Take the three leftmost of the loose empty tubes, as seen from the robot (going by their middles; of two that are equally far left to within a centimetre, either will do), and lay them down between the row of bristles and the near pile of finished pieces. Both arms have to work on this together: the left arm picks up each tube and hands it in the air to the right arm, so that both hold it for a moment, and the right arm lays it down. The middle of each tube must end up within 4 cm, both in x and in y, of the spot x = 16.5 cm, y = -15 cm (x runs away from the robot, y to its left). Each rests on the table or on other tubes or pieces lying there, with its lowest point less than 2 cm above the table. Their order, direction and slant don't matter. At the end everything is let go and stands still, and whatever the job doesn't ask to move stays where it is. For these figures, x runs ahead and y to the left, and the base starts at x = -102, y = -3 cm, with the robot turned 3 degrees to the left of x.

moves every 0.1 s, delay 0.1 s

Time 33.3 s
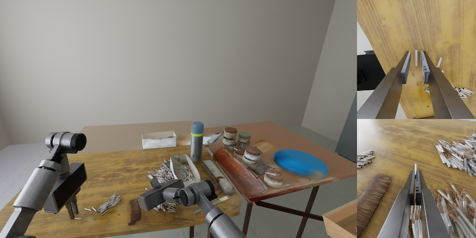C520 R470638402452556567581499559003e555604296 L406641372500600501508499600015e413599313 E500519

R500504500 L500505501
R501503500 L500505500
R500503500 L500504500500499501500
R500503500 L500503500
R500504500e496502495
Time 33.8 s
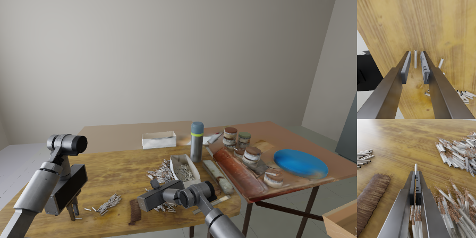C520 R470639402451555568581499559003e555605296 L406643372499600501507499600015e413600312 E500519

R500504500e496502495 L500502500
R500504500 L500502500
R500504500 L500502500
R500504500 L500503500
R500503500 L500503500
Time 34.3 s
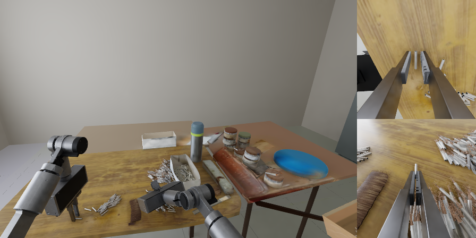C520 R470641402452555568581499559003e554605295 L406644372499600501507499600015e413600312 E500519

L500503500
L500502500
L500503500
L500503500
L500500500
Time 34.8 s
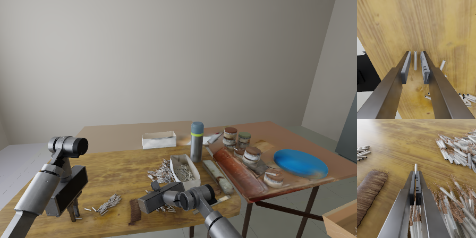C520 R470642402452555568581499559003e554605295 L406645372499600501507499600015e413601312 E500519

L500500500
L500500500
L500499499
hold
R500500500500500500514 L500500500500500500495
R500500500500500500512 L500501500500500500495
R500500500500500500506 L500501500500500500493
L500500500500500500494
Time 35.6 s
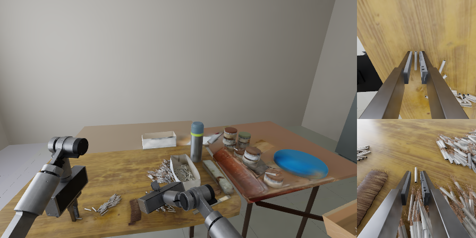C520 R470642402452555568581499559015e554605295 L406645372499600501507499600009e413601311 E500519

L500500500500500500495
hold
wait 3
R496494495 L503494501500500500505
R493488490 L506487501
R489481483503496499500 L519481504502506499500
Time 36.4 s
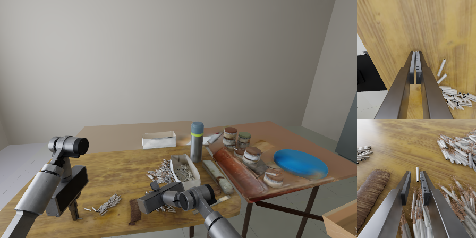C520 R470640401452556568581499559015e553606294 L407644372499600501507499600003e414600312 E500519

R487478479505493498500 L532477508504513498500
R486478477505492498500 L537474509505516498500
R486478478506492498500 L536474508506515498500
R486478479506492498500 L535476508506514498500
R486478478505492499500 L536476508505515498500
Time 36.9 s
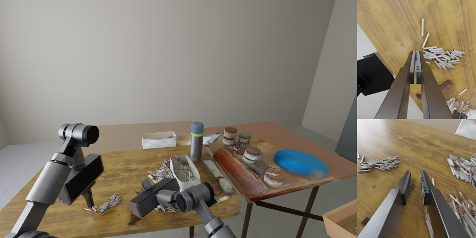C520 R463628390445551566573490568015e552610290 L423631376503600508530491595003e420595314 E500519

R486478478505492499500 L536475508505515498500
R486478477506492498500 L536474509505515497500
R486477478506492498500 L536475508505515497500
R486478478505492498500 L535475508505515498500
R491487487503496499500 L521485505503509499500
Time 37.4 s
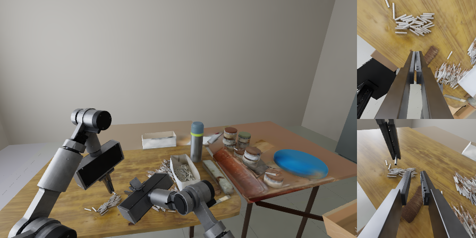C520 R455616378437546562561480577015e551611287 L442618380511598516555481581003e427587316 E500519

R497497497 L506496501
hold
hold
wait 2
R499501501
R497501502
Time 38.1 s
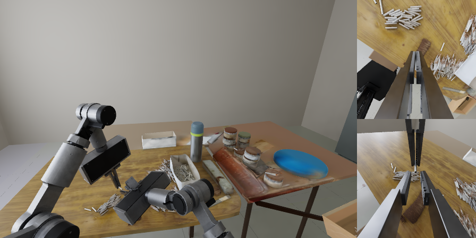C520 R453613376436545562559479578015e551611287 L447615381512598517559479578003e429584316 E500519

R497501503
R497501502
R497501502
R497501503
R497501503
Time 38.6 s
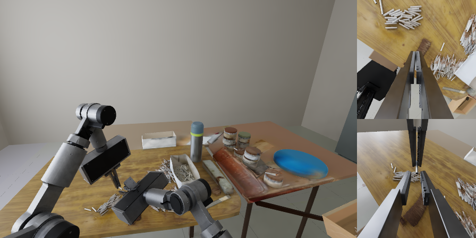C520 R452614377436546561559478578015e550610287 L447615381512598517559479578003e429584316 E500519

R496500503
R496501503
R497501503
R497501502
hold
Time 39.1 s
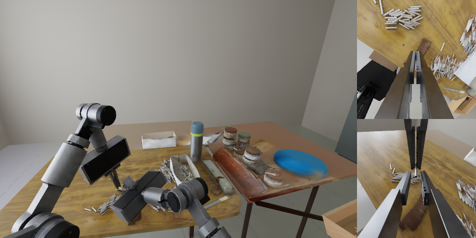C520 R450614378436546562559478578015e549609288 L447615381512598517559479578003e429584316 E500519

hold
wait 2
R500500500500500500495
R500500500500500500495
R500500500500500500493
R500501500500500500494
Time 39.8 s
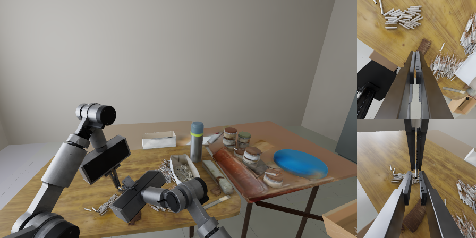C520 R450614378436546562559478578009e549608289 L447615381512598517559479578003e429584316 E500519

R500501500500500500495
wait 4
R500500500500500500505
hold
hold
hold
L500500500500500500514
L500500500500500500512
L500500500500500500506
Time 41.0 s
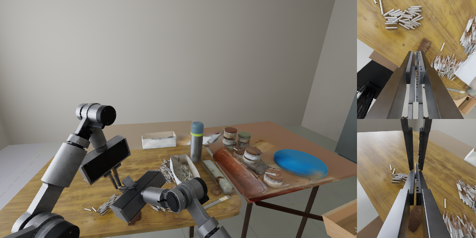C520 R450614378436546562559478578003e549608289 L447615381512598517559479578012e429584316 E500519

hold
hold
hold
L493495504
L487489507
L491491505
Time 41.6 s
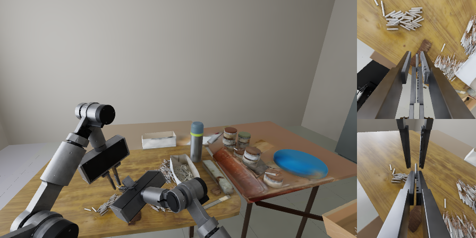C520 R450614378436546562559478578003e549608289 L445614382512598517559480578015e428583317 E500519

L498497501
hold
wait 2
R504508507498502500500e502499503
R513526523493508502500e504496508
R525543540488515504500e506492513
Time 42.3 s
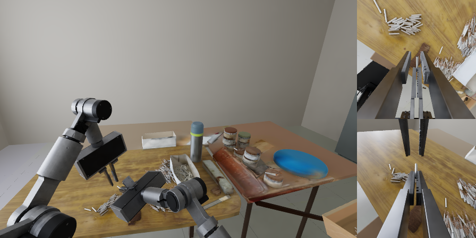C520 R451617380437547562561481577003e550607290 L443612383512598517559479578015e427581318 E500519

R535551546486519504500e508489516
R536545541488518504500e507489516
R525529527493512502500e505493510
R511511511498504500500e502497504
R502501502
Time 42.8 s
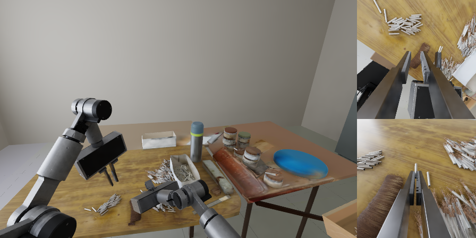C520 R466638399452556567581499559003e553603296 L443612383512598517559479578015e426581318 E500519

hold
hold
hold
L479519504497492501500e492506500
L434558507489477505500e473515500
L399585499484467508500e459520499
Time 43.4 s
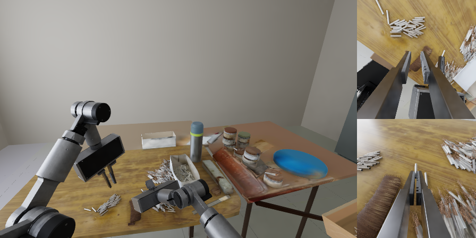C520 R466638399452556567581499559003e553603296 L436619384509599514552483584015e424582318 E500519

L413570491487474507500e465517498
L462528495495489503500e484506499
L493505499
hold
hold
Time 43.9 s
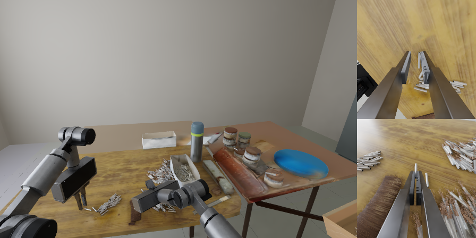C520 R466638399452556567581499559003e553603296 L409641382499600500525500597015e413588317 E500519

hold
R500502500 L500502500
R500503500 L501503500
R500503501 L502504500
R500503501 L502504501500499500500
R500503500 L502504501
R500503500 L502504500
